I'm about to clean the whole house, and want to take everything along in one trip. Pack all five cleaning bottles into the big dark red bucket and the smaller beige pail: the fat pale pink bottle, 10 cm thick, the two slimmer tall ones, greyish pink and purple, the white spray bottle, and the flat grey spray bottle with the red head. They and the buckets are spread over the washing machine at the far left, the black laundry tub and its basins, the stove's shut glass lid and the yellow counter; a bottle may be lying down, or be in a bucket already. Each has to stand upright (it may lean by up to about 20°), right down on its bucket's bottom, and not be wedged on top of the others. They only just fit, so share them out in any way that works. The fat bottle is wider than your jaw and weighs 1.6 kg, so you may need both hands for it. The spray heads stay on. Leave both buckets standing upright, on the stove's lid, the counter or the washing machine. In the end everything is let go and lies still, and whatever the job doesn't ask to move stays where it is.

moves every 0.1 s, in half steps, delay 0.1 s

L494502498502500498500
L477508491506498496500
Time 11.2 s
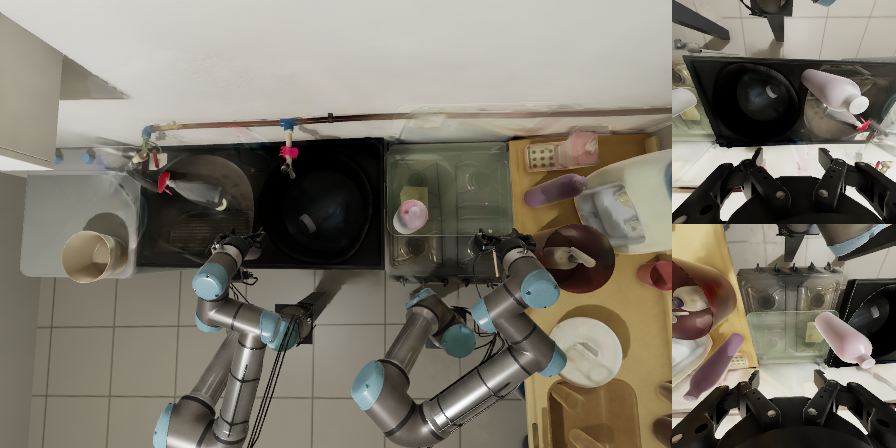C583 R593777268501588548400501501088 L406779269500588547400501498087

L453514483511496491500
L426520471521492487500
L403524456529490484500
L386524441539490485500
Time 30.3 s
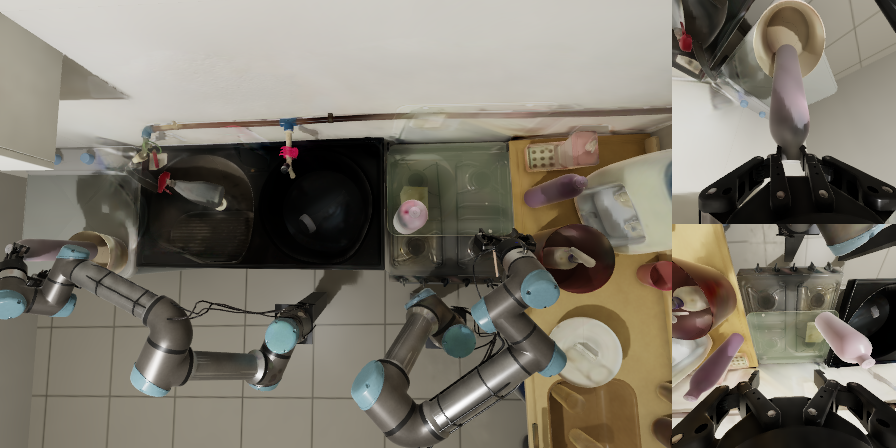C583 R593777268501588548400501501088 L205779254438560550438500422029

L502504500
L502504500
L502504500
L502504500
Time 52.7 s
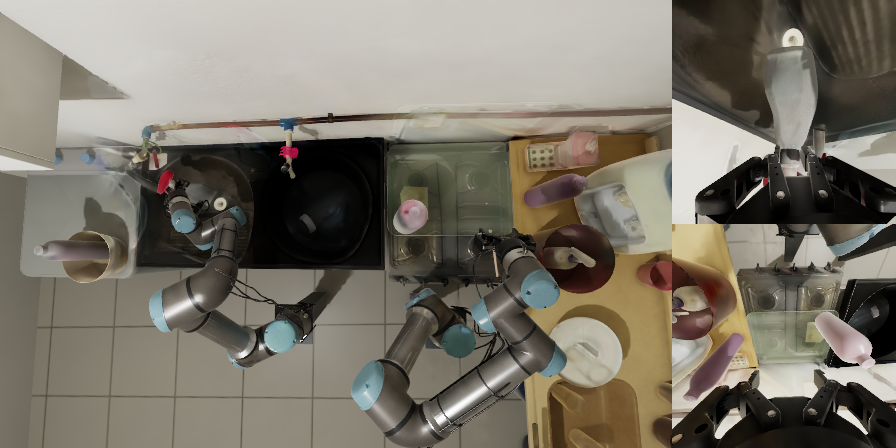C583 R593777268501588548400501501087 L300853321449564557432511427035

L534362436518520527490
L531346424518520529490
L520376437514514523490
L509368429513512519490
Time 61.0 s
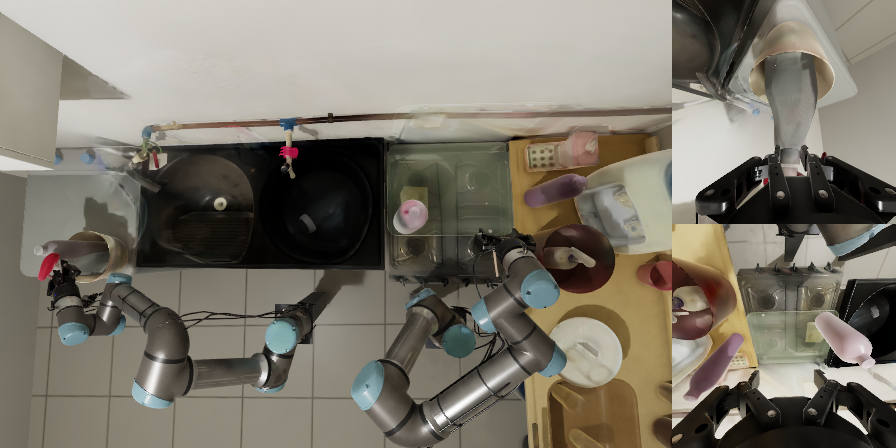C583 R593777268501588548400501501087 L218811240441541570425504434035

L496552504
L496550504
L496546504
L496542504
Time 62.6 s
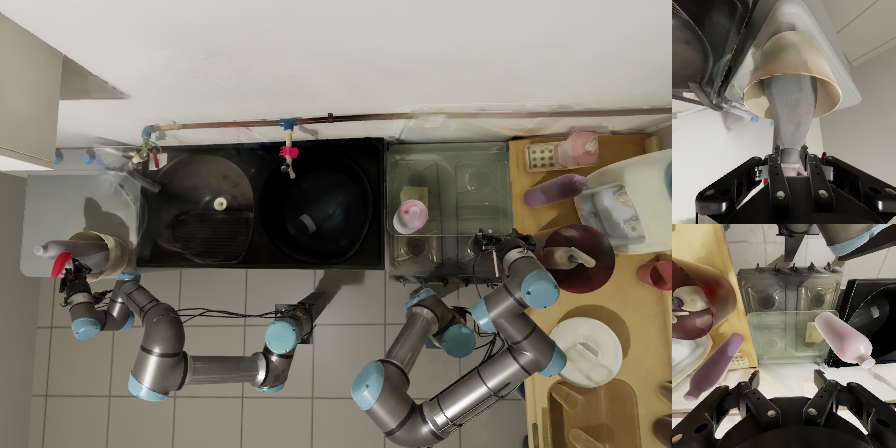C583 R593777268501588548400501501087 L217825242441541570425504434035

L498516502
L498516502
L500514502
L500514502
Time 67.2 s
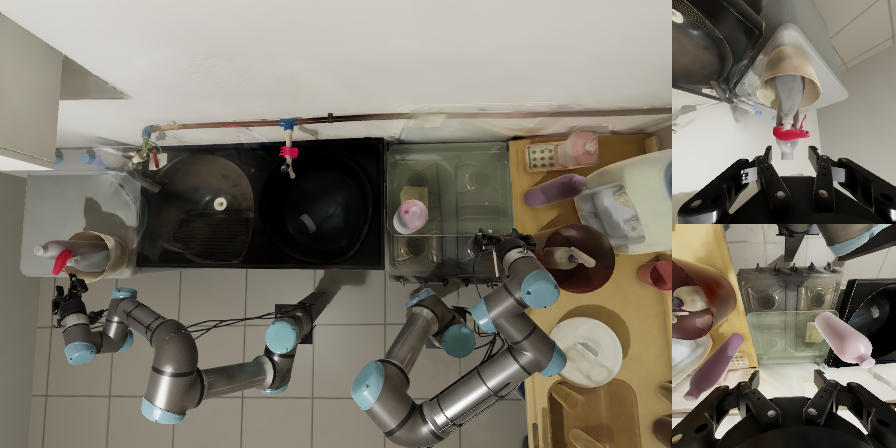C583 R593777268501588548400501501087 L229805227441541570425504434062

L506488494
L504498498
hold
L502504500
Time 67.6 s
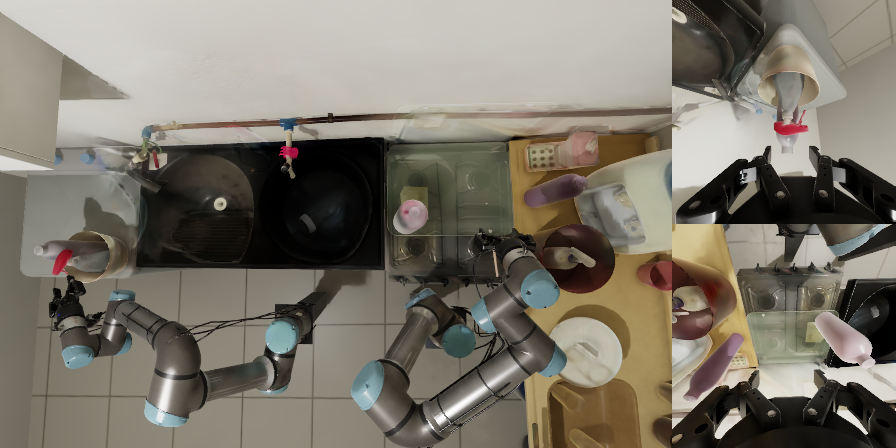C583 R593777268501588548400501501087 L230802225441541570425504434063

L500504500
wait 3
R502500500500502500500
R510502501498508504500
R522502501496516506500
R538504502495528512500
R556506500491540517500
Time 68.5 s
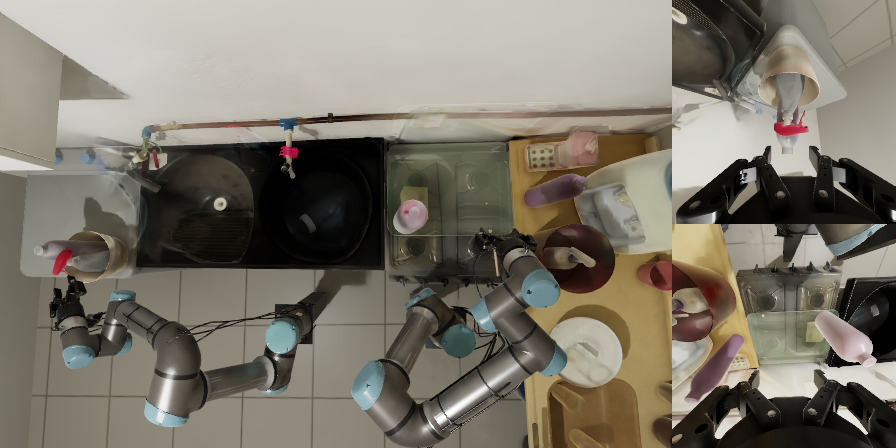C583 R594778269502588547400500504087 L230802225441541570425504434063

R572510501489552521500
R586512498488562525500
R600516497486572527500
R612518493484582531500
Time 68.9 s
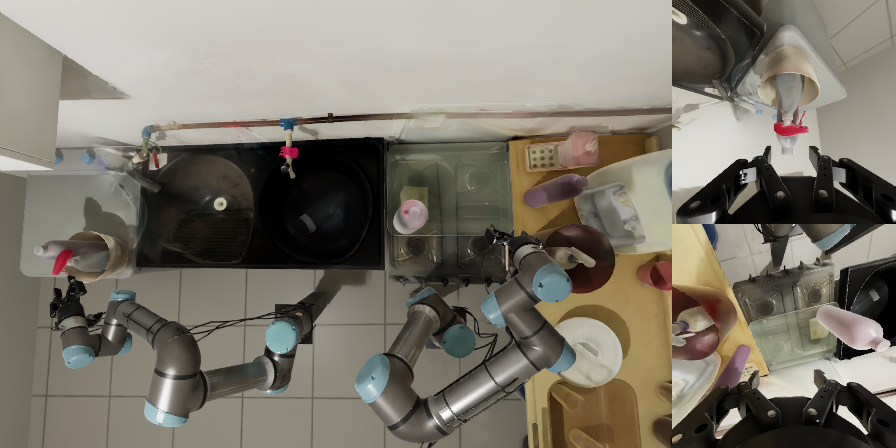C583 R602779269503590543403492524087 L230802225441541570425504434063

R624520490482590531500
R633524485482598533500
R639526481482604533500
R645530475482608533500
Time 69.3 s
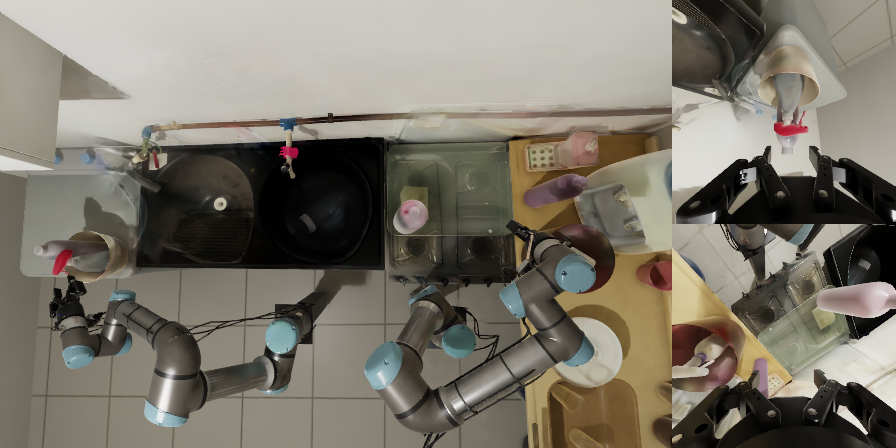C583 R616781268505594535420483558087 L230802225441541570425504434063

R648532468480612531500
R650534462480612531500
R650536458480614529500
R647538452482612525500
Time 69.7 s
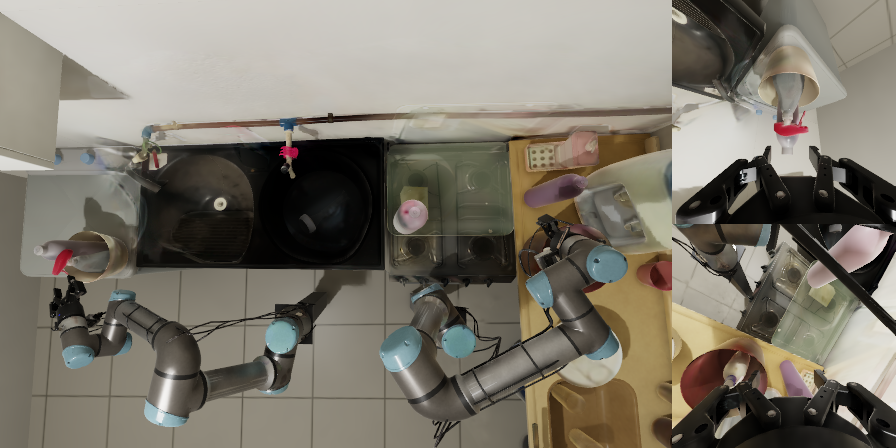C583 R634785264506597524457480588087 L230802225441541570425504434063

R643538449481612523500
R639538445481608521500
R631538443481604519500
R623538444483598517500
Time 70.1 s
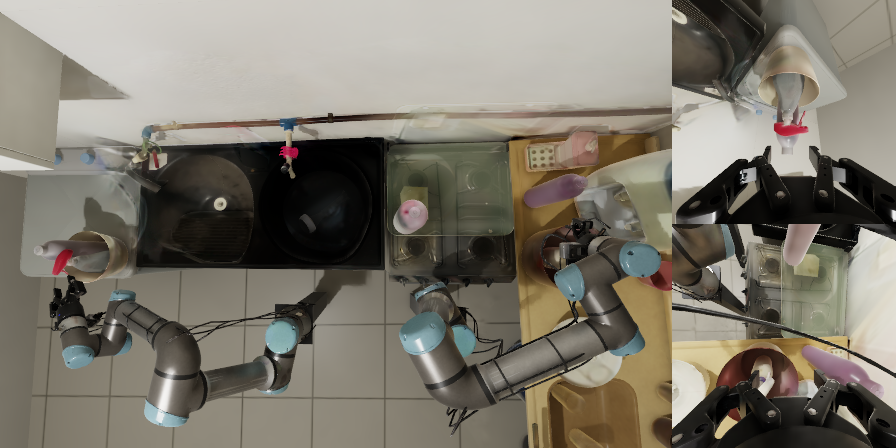C583 R651789259505599514503486599087 L230802225441541570425504434063

R611538445483590513500
R599534447485580511500
R587532450485572509500
R573526457488560507500
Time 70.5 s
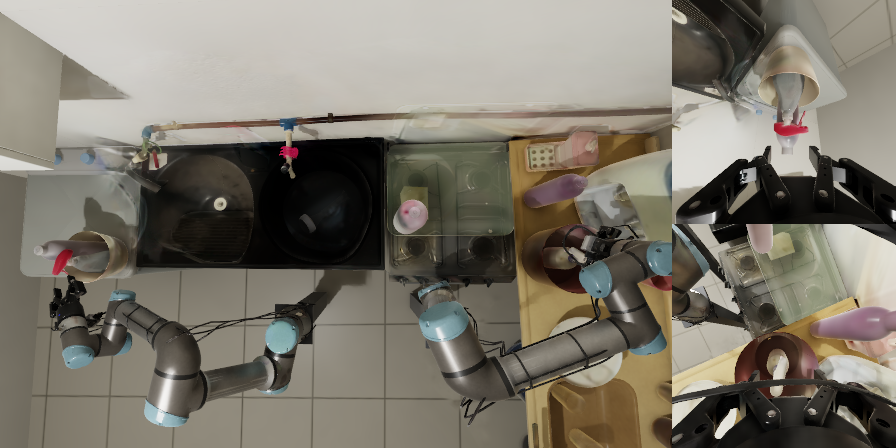C583 R664794252502600506541494591087 L230802225441541570425504434063

R558522464490548507500
R542516473492534505500
R527510482496522502500
R515506491496512502500
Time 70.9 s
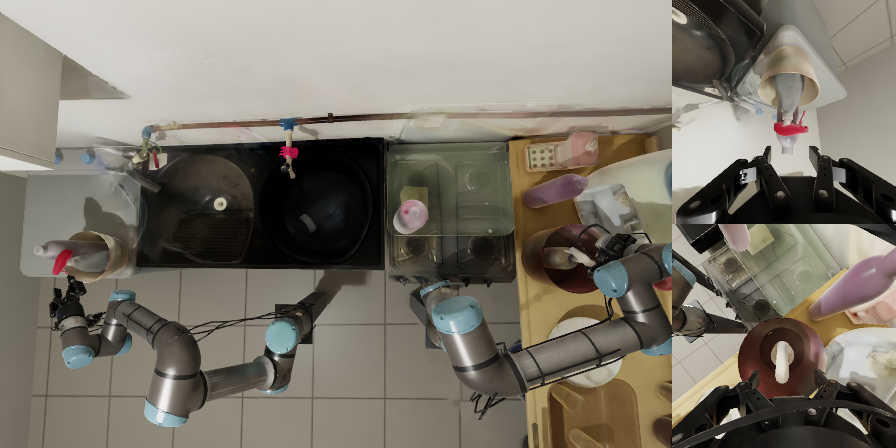C583 R672796248500600501560499580087 L230802225441541570425504434063

R508502495498506500500
R504502498
hold
hold
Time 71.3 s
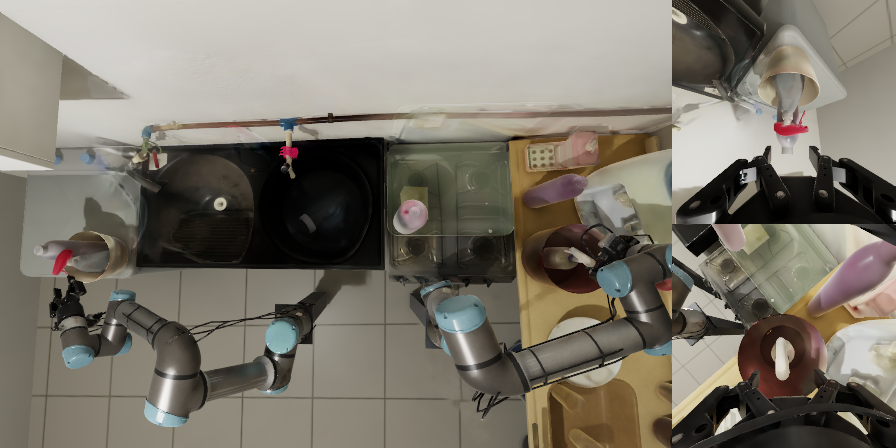C583 R673797247500600500563500578087 L230802225441541570425504434063

hold
hold
R500512498500500500492
R498524498500500500492
R498528498500500500492
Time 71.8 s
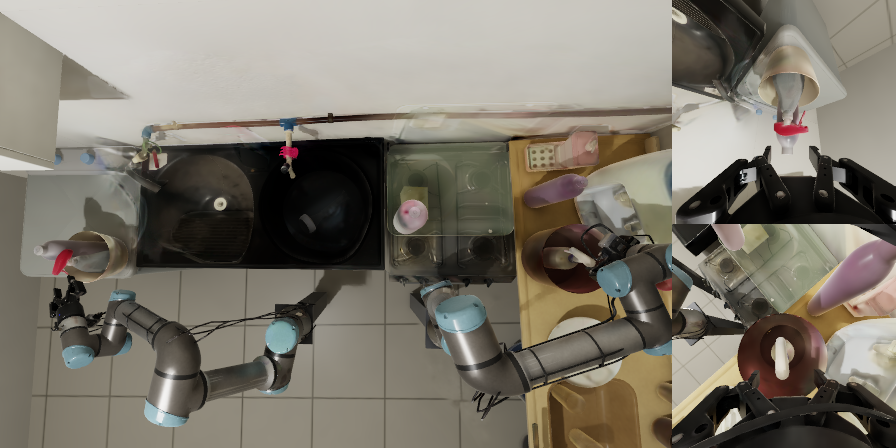C583 R673797247500600500563500578087 L230802225441541570425504434063

R496534496
R496536496502498500483
R496538496502498500484
R496536496502498500484
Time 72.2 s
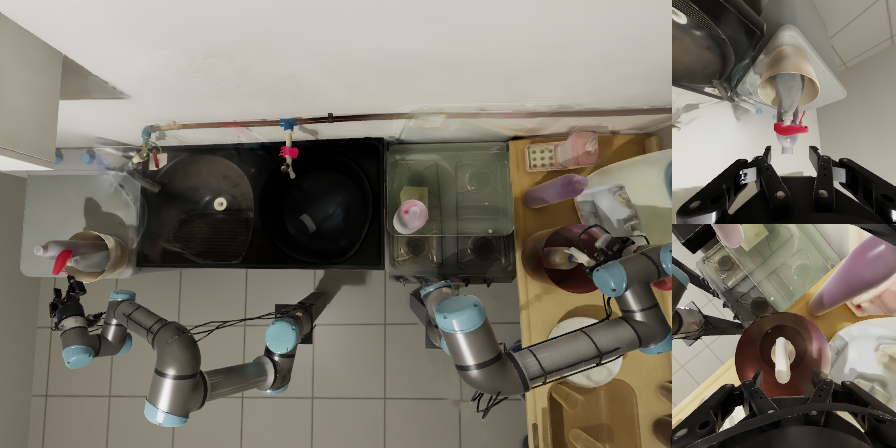C583 R673801246500600500563500578079 L230802225441541570425504434063

R494534498
R496532498
R496526498
R496524498500500500491
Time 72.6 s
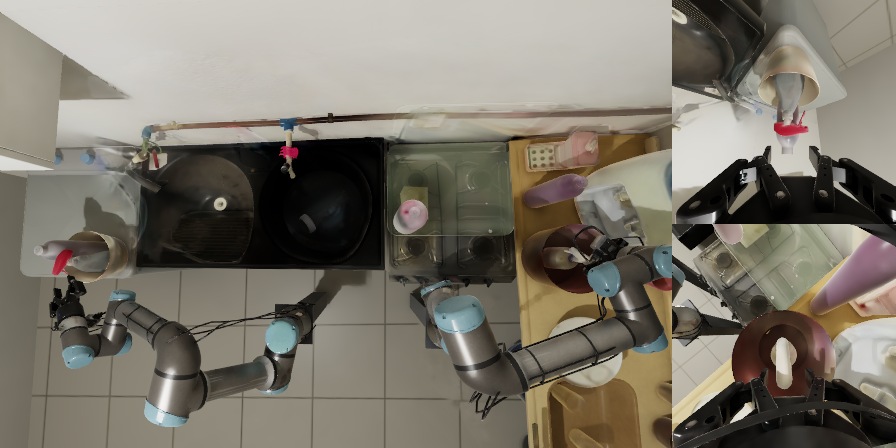C583 R673806246500600500562500578063 L230802225441541570425504434063

R496522498500500500491
R496520498500500500491
R496518498
R496516498
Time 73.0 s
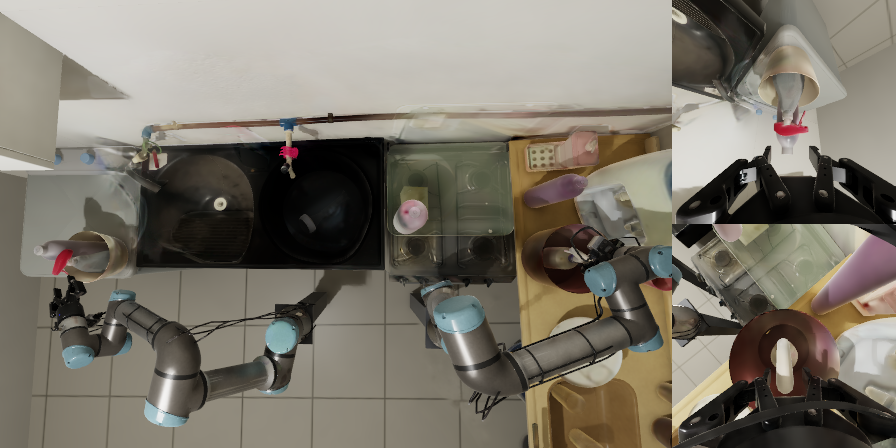C583 R673809246500600500562500578054 L230802225441541570425504434063

R498516498
R498514498
R498510498502498500460
R498506498502498500460
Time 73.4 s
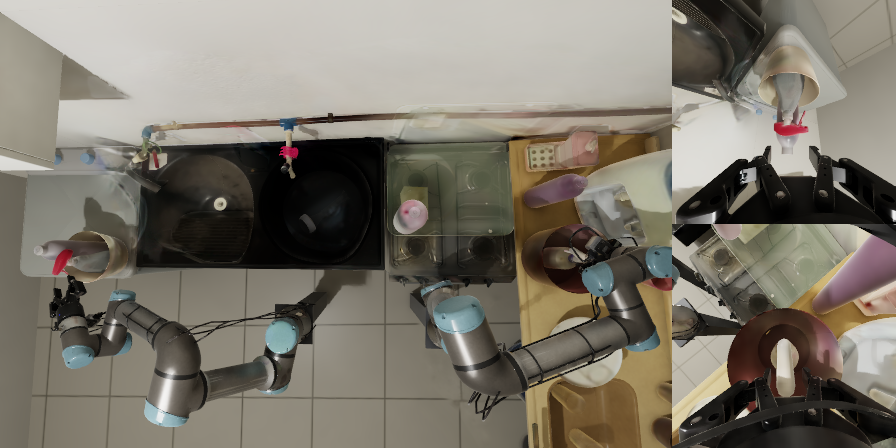C583 R672811246500600500562500578054 L230802225441541570425504434063

R498502500502498500460
hold
R498500500500500500461
R498500500500500500472
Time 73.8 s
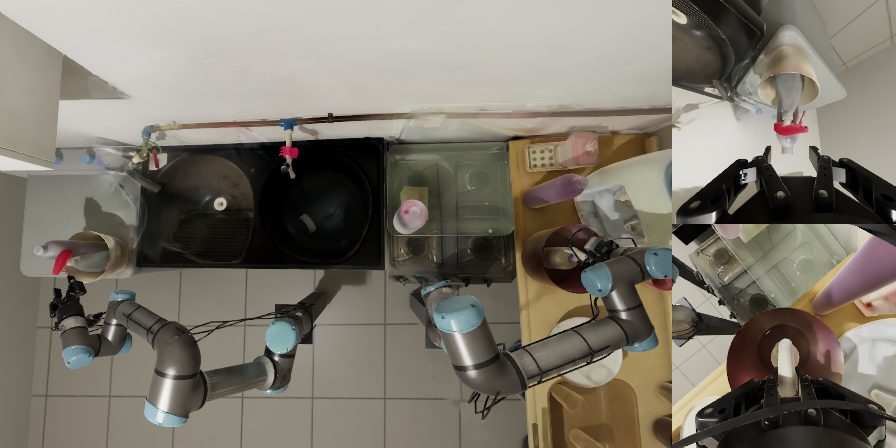C583 R672811246500600501562499578028 L230802225441541570425504434063

R498500500500500500472
R500500500500500500473
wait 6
R500486500
R500472500
R500472500
R500476500
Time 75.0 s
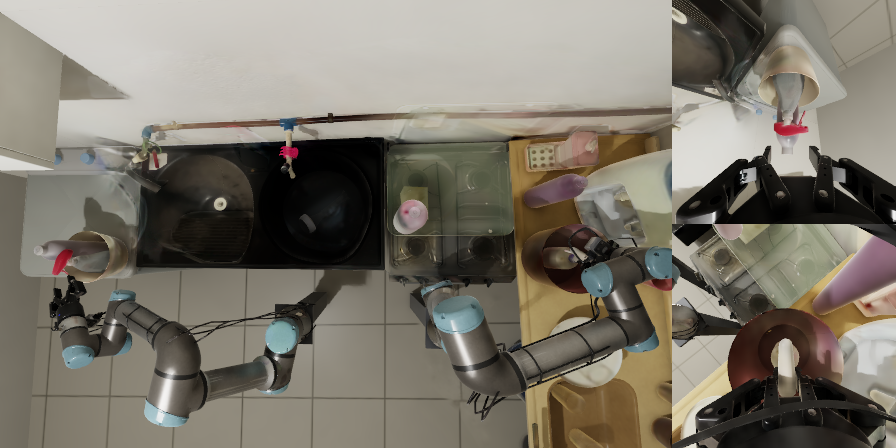C583 R672810246500600501562499579028 L230802225441541570425504434063

R500484500
R500490500
R500494500
hold
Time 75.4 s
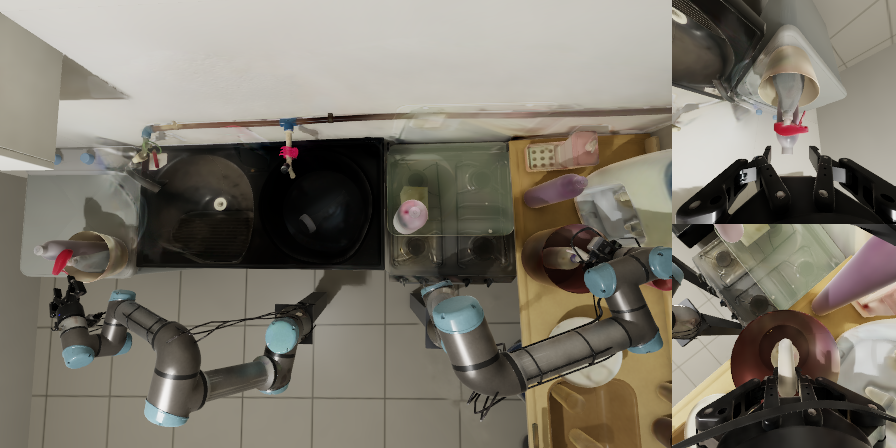C583 R672808246500600501562499579028 L230802225441541570425504434063

hold
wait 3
R500504500
R500504500
hold
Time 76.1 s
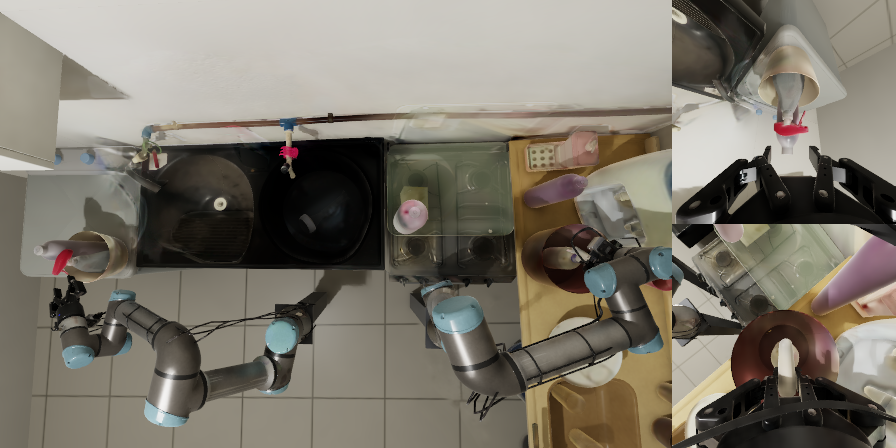C583 R672807246500600501562499579028 L230802225441541570425504434063

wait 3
R489500493500498500490
R481502485500494500490
R472502478500490500490
R468500476500490500490
R466502472500488500490
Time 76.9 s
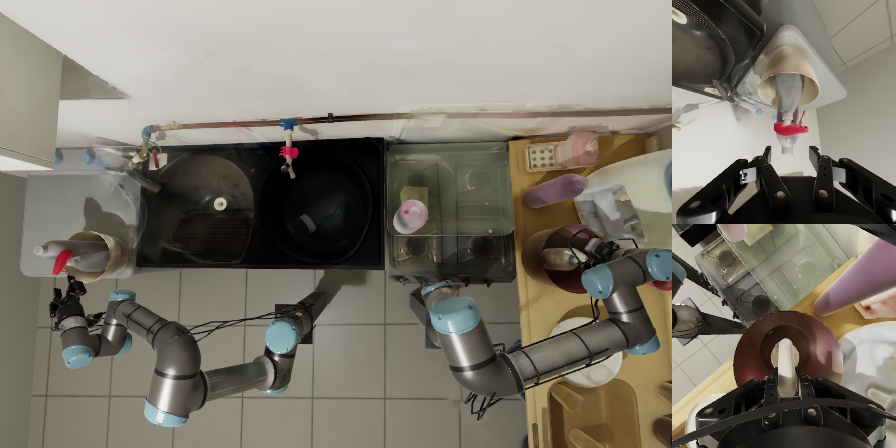C583 R670808244500600501560499580028 L230802225441541570425504434063

R464502470498488502490
R462502470498488502490
R462502468498488502490
R460502469500488500490
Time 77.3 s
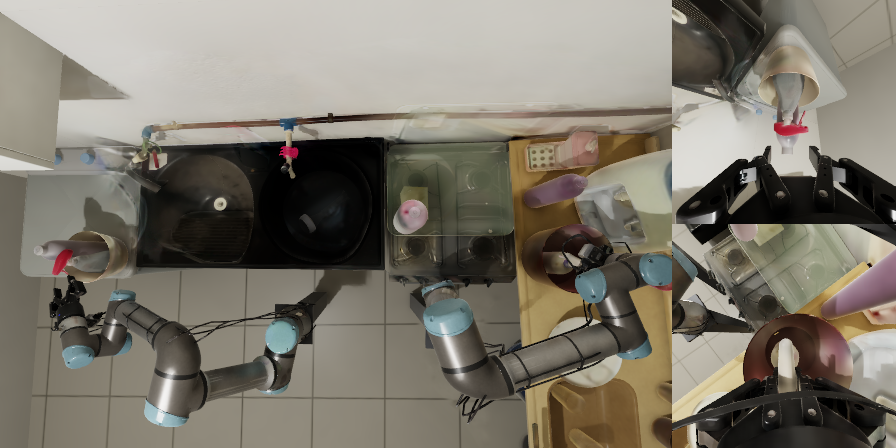C583 R666808241500600500556500583028 L230802225441541570425504434063

R466500472500488500490
R472506478500490500490
R477512481500492500490
R485516487
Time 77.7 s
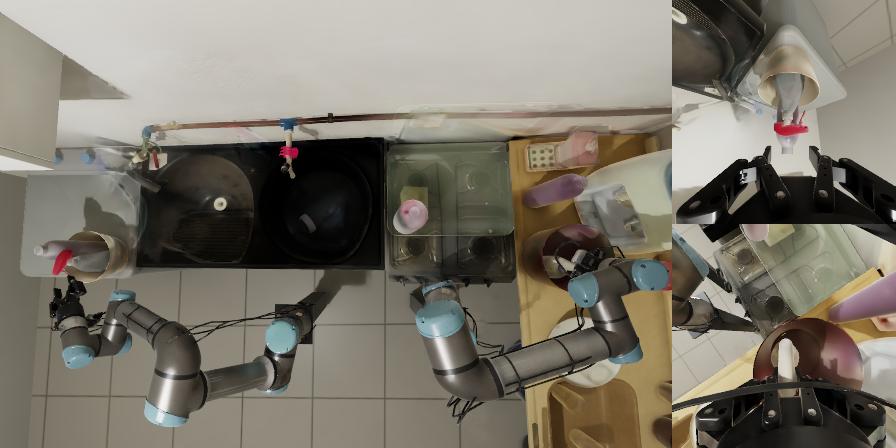C583 R662809238499600500552500585028 L230802225441541570425504434063

R489520493
R496514496
R498510498
R500504498500500500521
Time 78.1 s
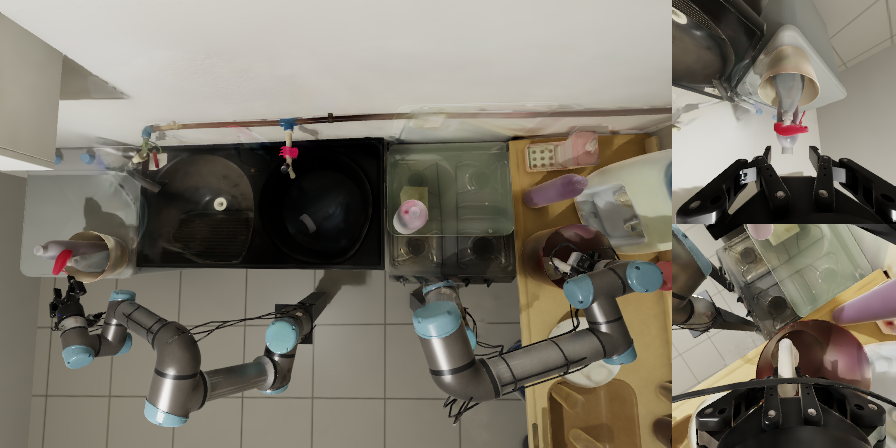C583 R661811237499600500551500586028 L230802225441541570425504434063

R500502498500500500521
R500502498500500500521
R500502498500500500521
R500500498500500500514
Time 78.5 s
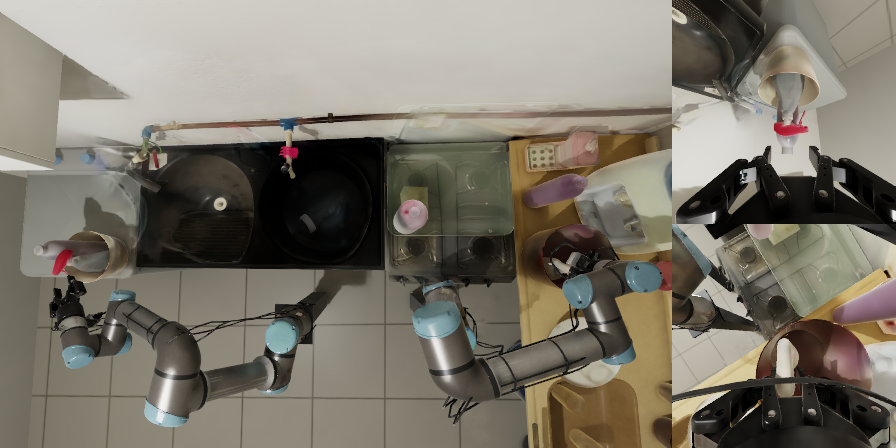C583 R661811237499600500551500586042 L230802225441541570425504434063

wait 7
R500484502
R500468502
R500436502
R500412502
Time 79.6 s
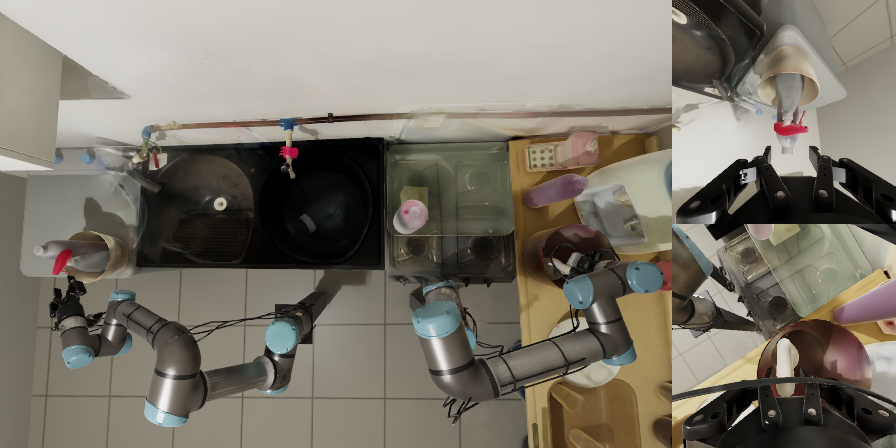C583 R660810236499600500551500586049 L230802225441541570425504434063

R500404502500500500514
R500404502500500500514
R500430502500500500514
R500454502500500500514
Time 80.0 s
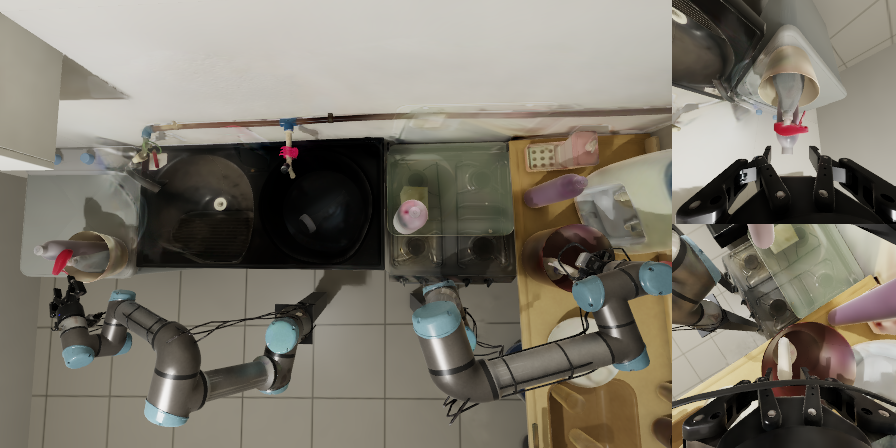C583 R661799236499600500551500586055 L230802225441541570425504434063

R500474502
R500488502
R500494502
hold
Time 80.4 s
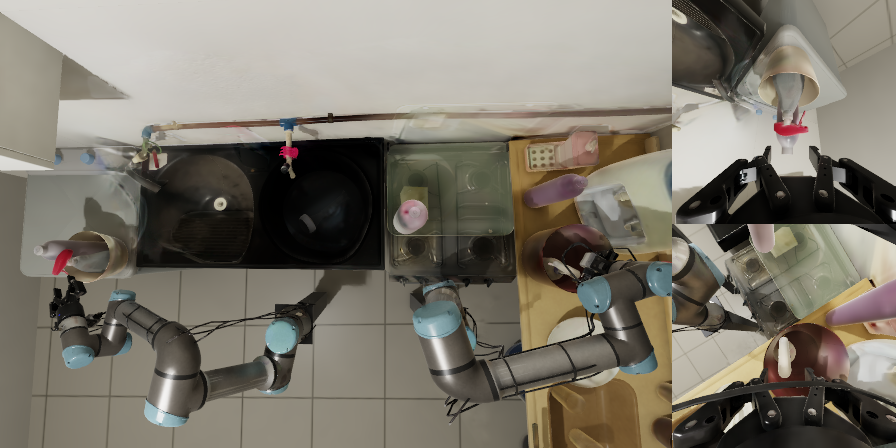C583 R660795237499600500551500586063 L230802225441541570425504434063

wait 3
R498502502500498500500
R491502513502490500500
R480502529504478498500
R463502549506464498500
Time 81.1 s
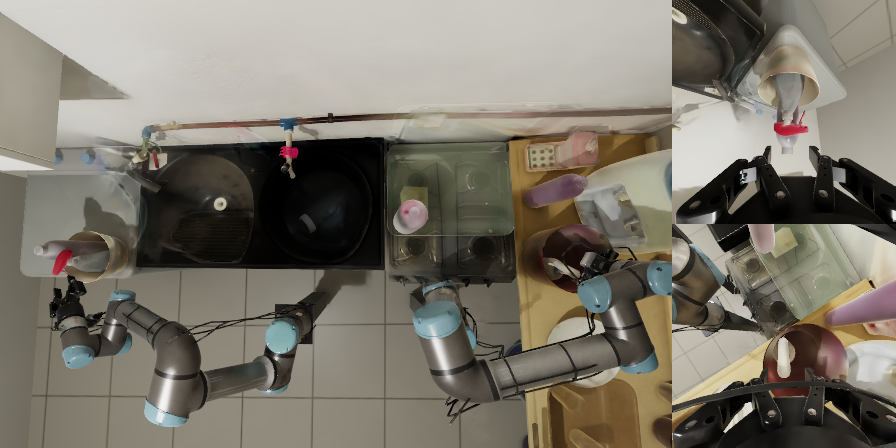C583 R660795237499600500550500587063 L230802225441541570425504434063

R446500570510448495500
R428498589512434495500
R409496606516420493500
R389496617518406493500
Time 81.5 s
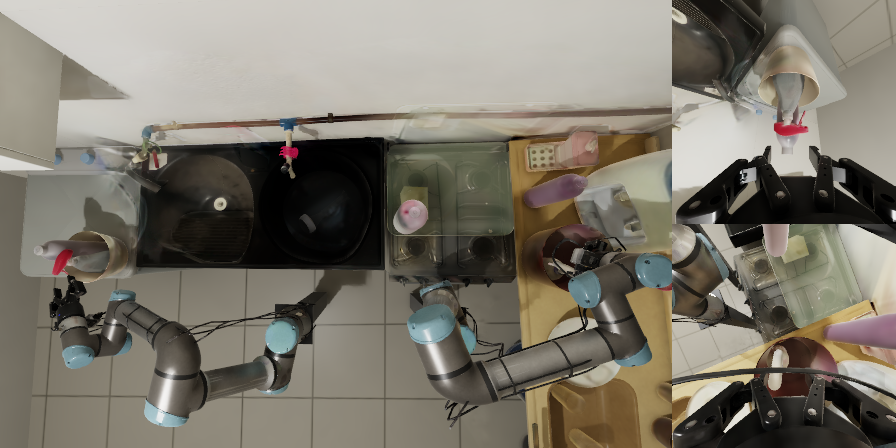C583 R655795245500600503532497595063 L230802225441541570425504434063

R368494627519394491500
R348494630521384489500
R328492631523376486500
R312492627525368484500
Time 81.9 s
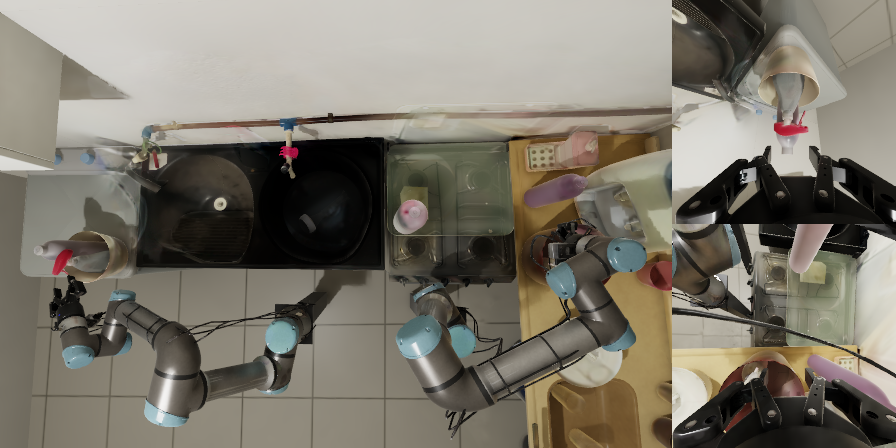C583 R640794260501599512490489599063 L230802225441541570425504434063

R295490620525364484500
R281488609527360482500
R270488595529358482500
R263486580531358482500
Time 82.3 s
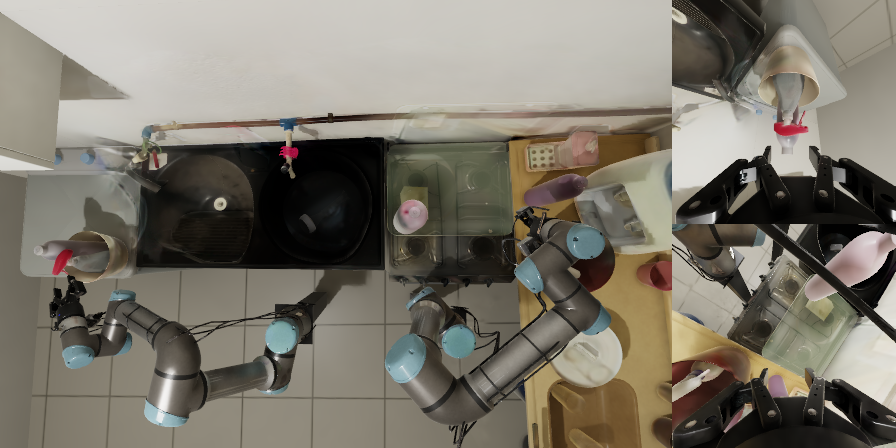C583 R617793275498598522438482576063 L230802225441541570425504434063

R260486564533358480500
R260484546533362480500
R263484529535366480500
R272484513535372482500
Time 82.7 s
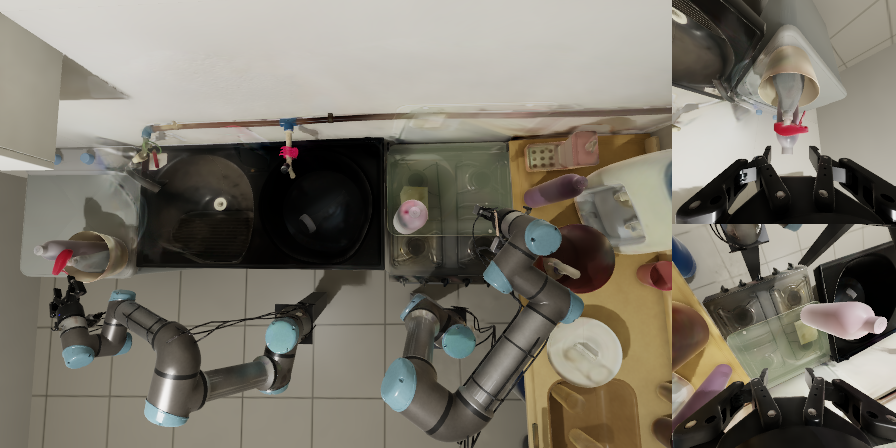C583 R588791284490595531405481526063 L230802225441541570425504434063

R284484500533380484500
R299484487531390484500
R318486480529400486500
R340486474527412488500
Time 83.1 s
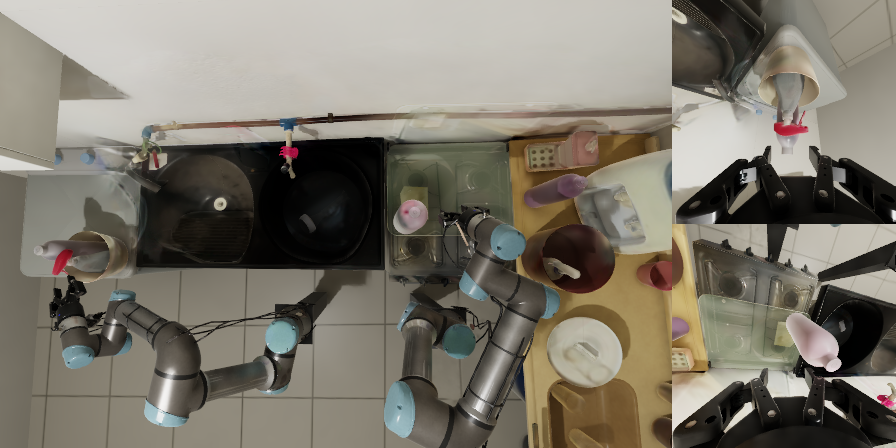C583 R562790285479591536404488474063 L230802225441541570425504434063

R366488473525426490500
R394490475520442493500
R425492481516458495500
R451496487510474497500
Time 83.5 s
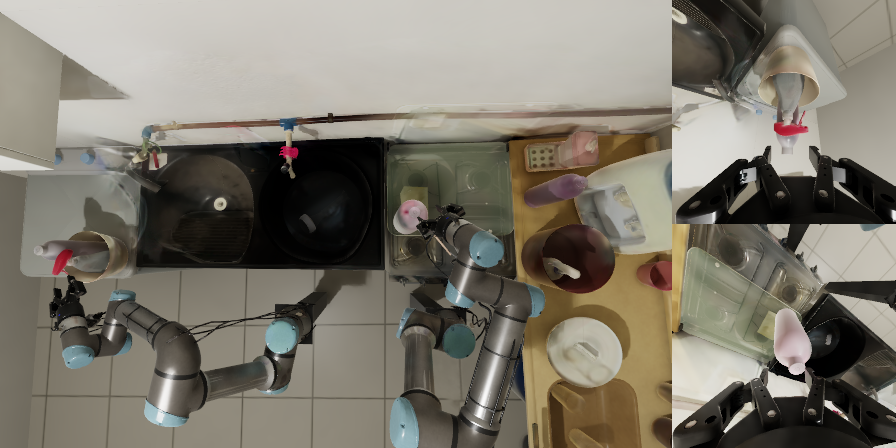C583 R545788282471588537417497444063 L230802225441541570425504434063

R471498492506484498500
R486498495504492498500
R494500498
hold
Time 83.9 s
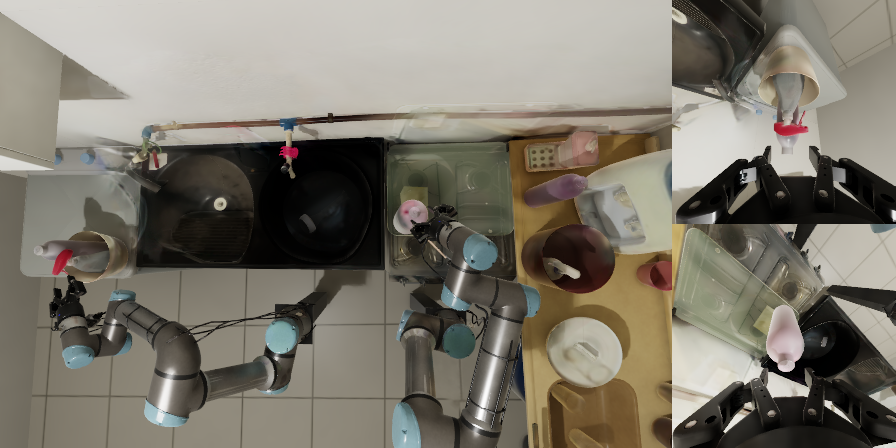C583 R540788281469588537423500437063 L230802225441541570425504434063

hold
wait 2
R496510502
R494522506
R494524506
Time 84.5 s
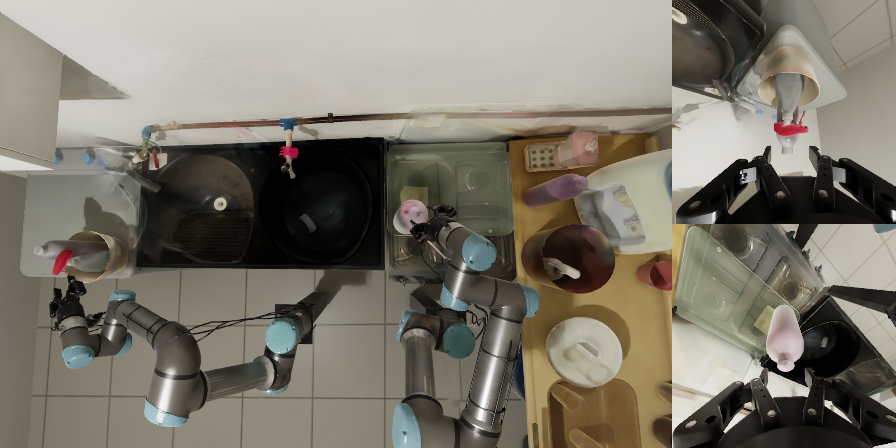C583 R540788281469587538423501436063 L230802225441541570425504434063

R493532509498500502494
R491538511498500502494
R491542513498500500494
R489544513
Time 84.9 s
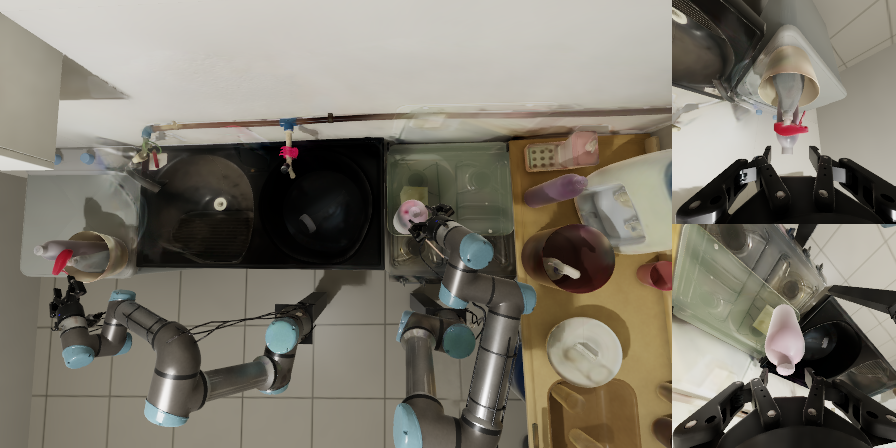C583 R539792282469587537423500436060 L230802225441541570425504434063

R491538513
R491540513
R491540513
R491536511
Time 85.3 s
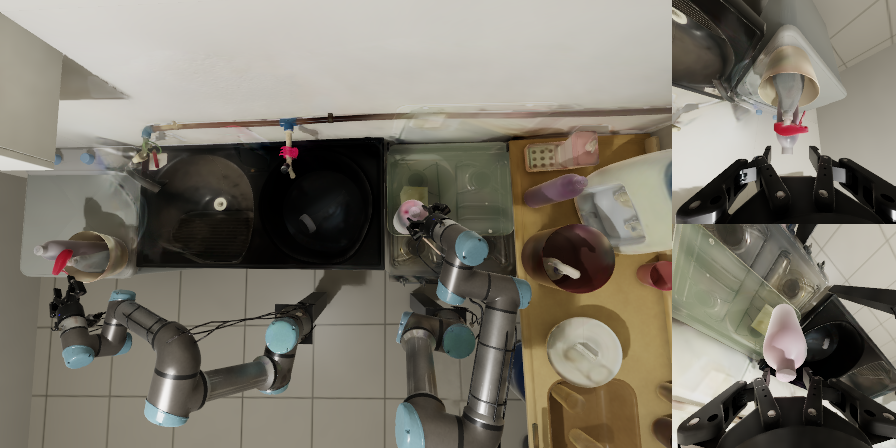C583 R538796283469588537423500436057 L230802225441541570425504434063

R495526508498500502460
R496518504498500502460
R498510502500500502460
R498504502
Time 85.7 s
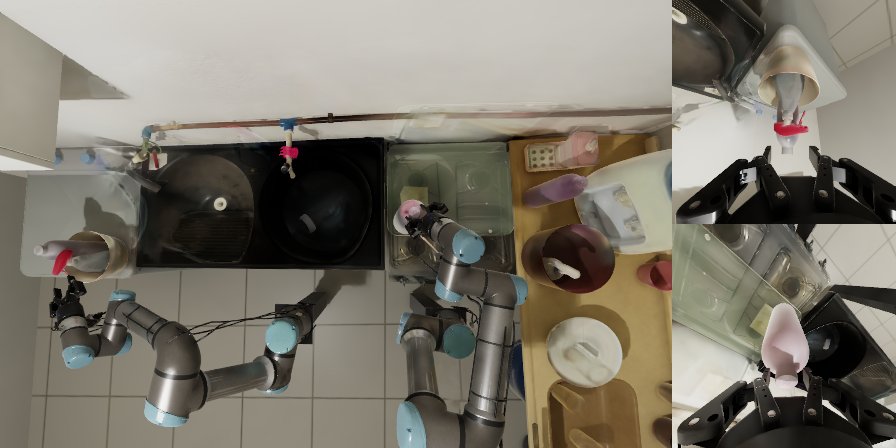C583 R537800284469588537423500436050 L230802225441541570425504434063

R500502502500502500460
R500502500500502500468
R500502500498502500471
R500502500498500500472
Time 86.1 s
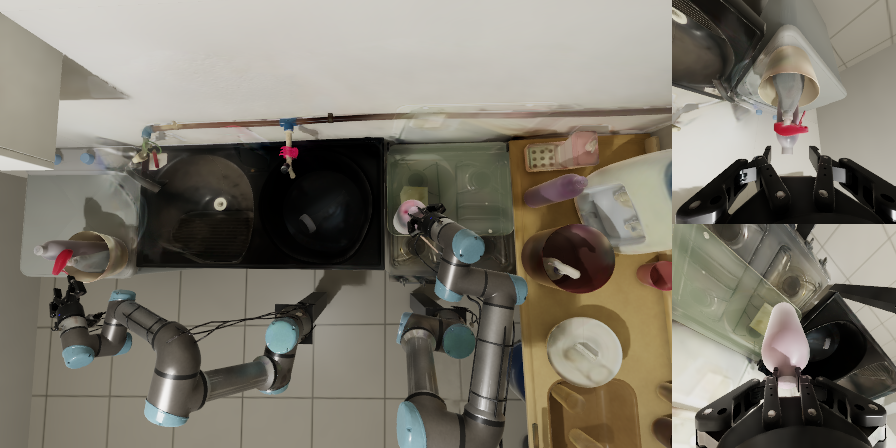C583 R537800285469587537423500436029 L230802225441541570425504434063

R500502500498500500472
hold
hold
hold
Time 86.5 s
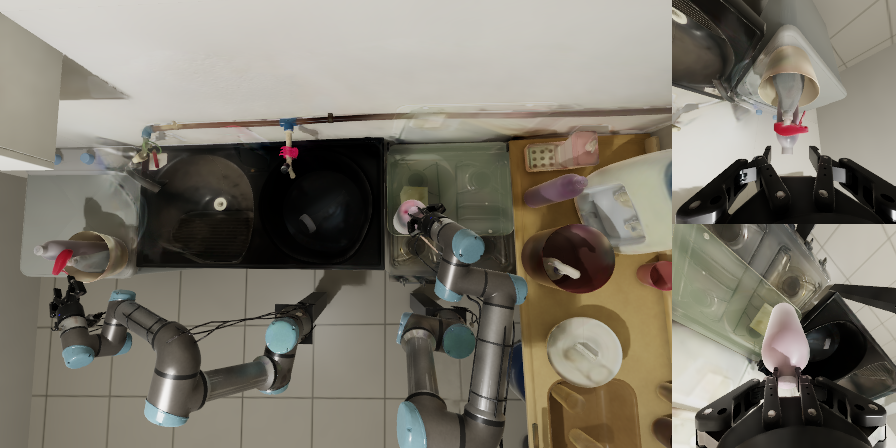C583 R537800285469588537423500436029 L230802225441541570425504434063

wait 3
R502478498
R502452494
R509414479500508500490
R514378465502512500490
R523356446502520500490
R528346434502524500490
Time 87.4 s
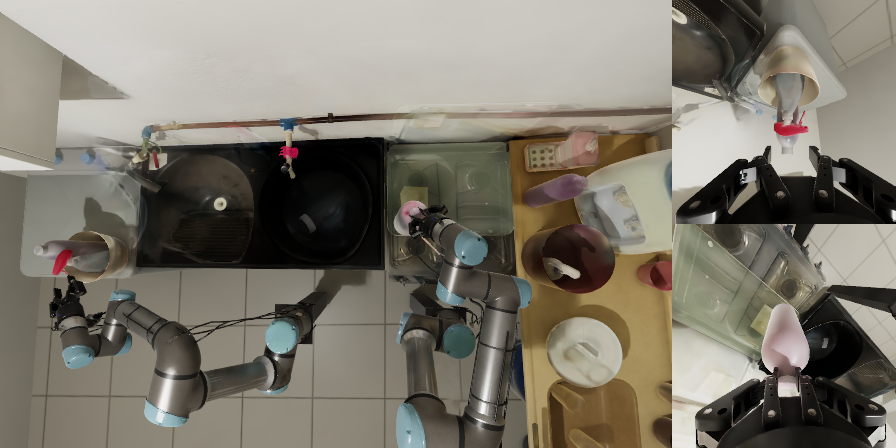C583 R538792282470588537422499438029 L230802225441541570425504434063

R529342424502526500490
R531340420502528500490
R524378436502522500490
R524378434502522500490
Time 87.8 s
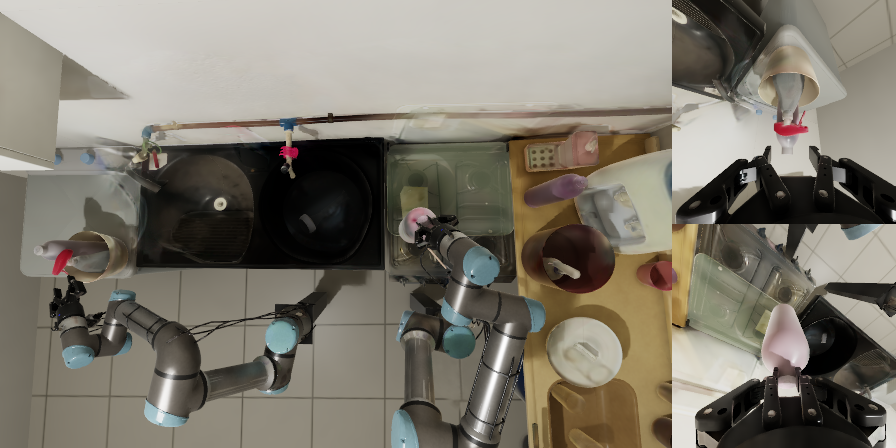C583 R541774274474588540416500446029 L230802225441541570425504434063

R526376432502522500490
R527364428500524500490
R529354422500526500490
R527366428500524502490
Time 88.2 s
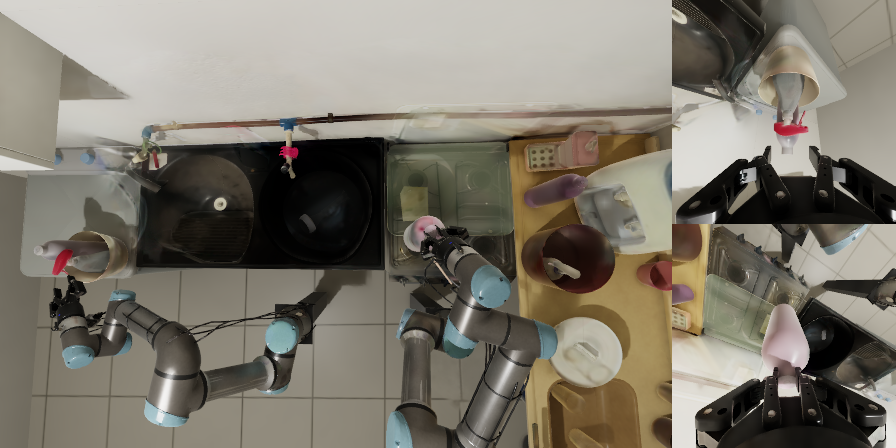C583 R544760266478588542411500454029 L230802225441541570425504434063

R524380436502520502490
R517414455502514500490
R510444471502510500490
R505466484
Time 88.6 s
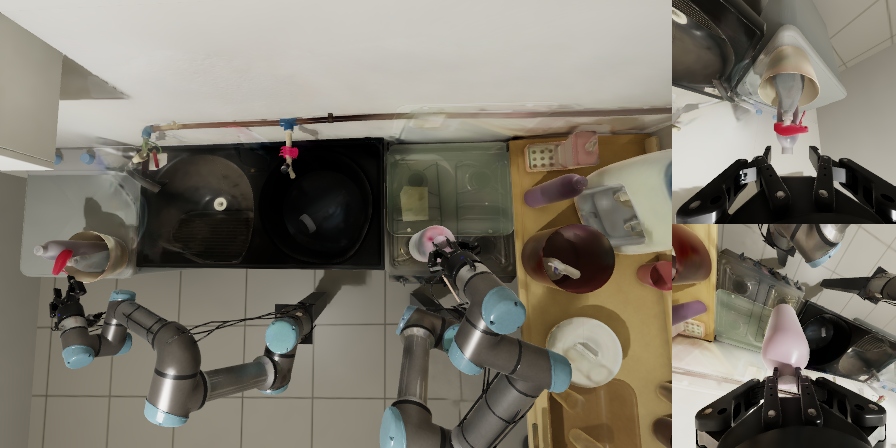C583 R547746258481588544408499461029 L230802225441541570425504434063

R501482492
R502488496
R500492500
R500494500
